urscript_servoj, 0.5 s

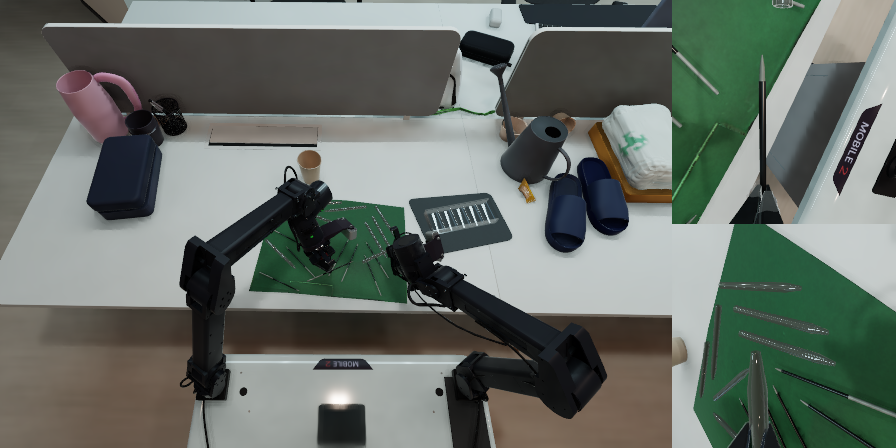R joints 37 72 41 -13 16 97, 308 -134 102, 68 19 -71, -64 -31 -70, 8. L joints -35 113 99 -79 29 27, 253 32 113, -37 -36 -86, -77 -40 50, 2. Camera -102 11 958, 49 0 -87, 0 -100 0
servoj([0.6535, 1.2523, 0.7099, -0.2348, 0.2808, 1.6943]) # right
rq_move(232) # right
servoj([-0.6052, 1.9792, 1.7205, -1.3849, 0.5055, 0.4748]) # left
rq_move(249) # left

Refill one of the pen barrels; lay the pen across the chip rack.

servoj([0.6580, 1.2439, 0.7140, -0.2215, 0.2963, 1.6977]) # right
rq_move(255) # right
servoj([-0.6131, 1.9932, 1.7481, -1.3896, 0.5164, 0.4722]) # left
rq_move(255) # left
